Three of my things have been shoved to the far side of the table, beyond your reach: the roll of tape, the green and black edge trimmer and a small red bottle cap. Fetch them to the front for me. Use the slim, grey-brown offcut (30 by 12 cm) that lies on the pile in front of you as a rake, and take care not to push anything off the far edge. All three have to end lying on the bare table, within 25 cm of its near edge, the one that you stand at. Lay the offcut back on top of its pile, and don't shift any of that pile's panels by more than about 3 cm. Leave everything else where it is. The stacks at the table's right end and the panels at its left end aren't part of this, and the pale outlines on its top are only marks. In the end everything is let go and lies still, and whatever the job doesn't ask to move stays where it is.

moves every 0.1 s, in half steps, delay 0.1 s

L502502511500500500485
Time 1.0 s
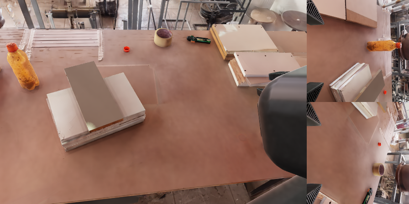C553 R609640382439558553568505573103e652611265 L411639297498558581600498504104e485631219

L504502523498500499485
L508502531498502499487e483494483
L505500532499502502494e477492475
L506504524
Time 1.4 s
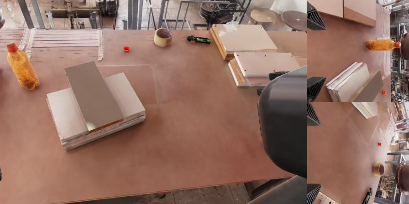C553 R609640382439558553568505573103e652611265 L411639303498558581600498504088e483631219

L509504527
L505500525497502501500e480494490
L505500525497502501483e474492488
L504502523497502501483
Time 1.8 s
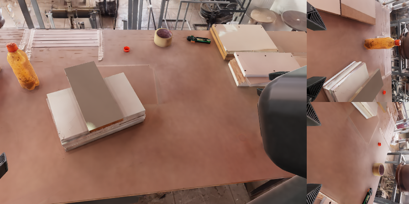C553 R609640382439558553568505573103e652611265 L412640308498560580600499504085e480630218

L509502529498502499486
L506502530497500501495
L505500532
L505500532e477494500
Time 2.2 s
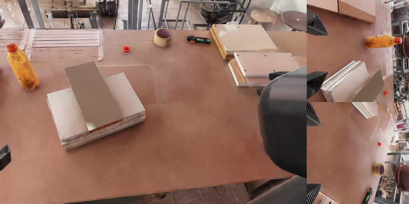C553 R609640382439558553568505573103e652611265 L414640313498561579600499503072e477629219

L504500529498502499500e473492498
L504504518
L504502523497502501483
L503502527499500502483
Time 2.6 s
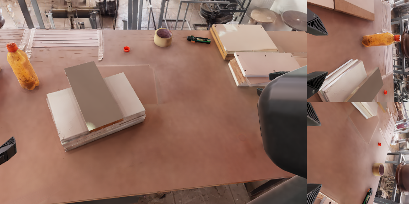C553 R609640382439558553568505573103e652611265 L415641318499562579600499502068e474629220

L504500529499500502487
L506502530498502499495e481494510
L507500533e479494509
L504500529
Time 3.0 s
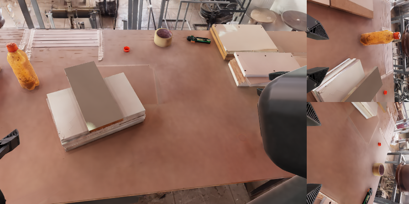C553 R609640382439558553568505573103e652611265 L416641324499563578600499502055e472628223

L506500530499500502500
L504502523
L504502523498502499485
L505502527498502499485
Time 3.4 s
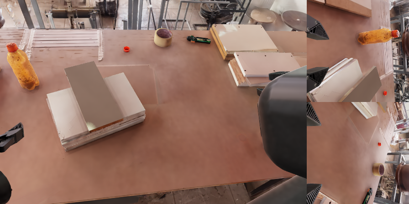C553 R609640382439558553568505573103e652611265 L417642329500563577600499501052e470628226

L503500531497500501489
L506502530
L506500530
L506502530
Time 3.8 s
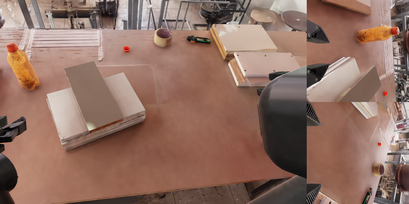C553 R609640382439558553568505573103e652611265 L418642335499564576600500501041e469627230

L505502532498502499500e485494518
L505502525e485494512
L502498522499500502487
L504502525499500502487
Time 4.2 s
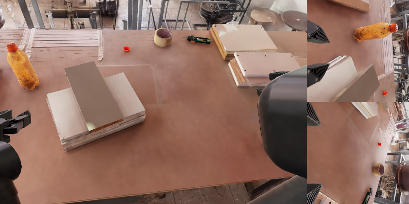C553 R609640382439558553568505573103e652611265 L419643340499565576600500501038e467626233

L506504530500502500491
L507504533
L507502533498500499500
L507502533
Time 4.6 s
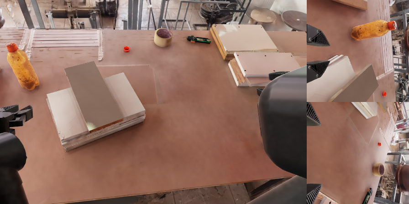C553 R609640382439558553568505573103e652611265 L420644345500566575600500500029e467626237

L505500532
L506500524
L506500524499502502490
L505504527497502501490
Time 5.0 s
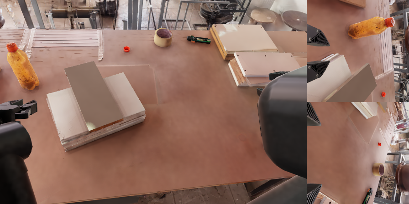C553 R609640382439558553568505573103e652611265 L421645350500566575600500500027e466625242

L505504532498500499492
L505502532
L510502531
L508502531
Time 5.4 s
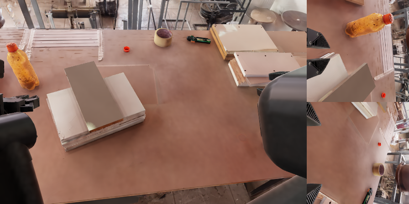C553 R609640382439558553568505573103e652611265 L422646356500567574600500500020e466624246

L507502533500502500500e489490519
L505502525e486490514
L501502522497500501492
L504502525497500501492
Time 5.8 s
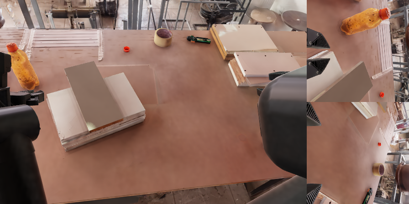C553 R609640382439558553568505573103e652611265 L423647361501568574600500500018e465622250

L506502530499500502494
L507502533
L510504531498502499500
L508502531
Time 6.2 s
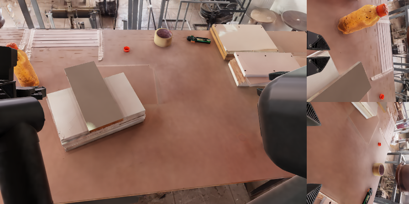C553 R609640382439558553568505573103e652611265 L425648367500569573600500499012e465621254

L505502532
L505502525
L508502524500500500495e491488514
L507502528498500499495e489486517
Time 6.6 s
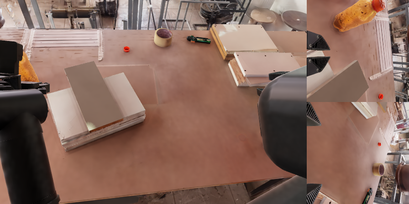C553 R609640382439558553568505573103e652611265 L426649372501569573600500499011e465619258

L503502527
L502500530
L508502531
L507502526
